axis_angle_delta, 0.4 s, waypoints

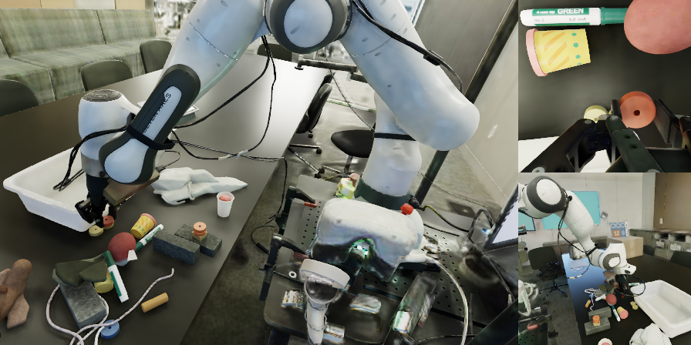R 649 200 83, 13 0 -99, 18 98 3, 34. Camera 181 675 644, 16 -84 -52, -95 -28 16

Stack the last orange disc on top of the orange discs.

position: -7.5 -3.0 3.4; rotation: -0.27 0.35 -0.90 5.3; gripper: 0.0
